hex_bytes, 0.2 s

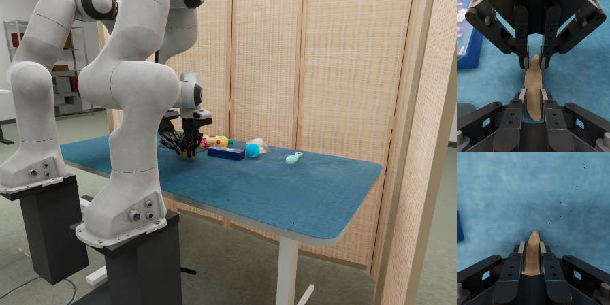R -155 367 1243, 0 100 0, -56 0 -83, 15. L -208 366 1281, 58 70 -42, -58 -1 -81, 16. Camera 400, 0 28 96, 100 0 0

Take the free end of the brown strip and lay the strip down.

8047FE84E800800800FFF7C5803837800800800FF1
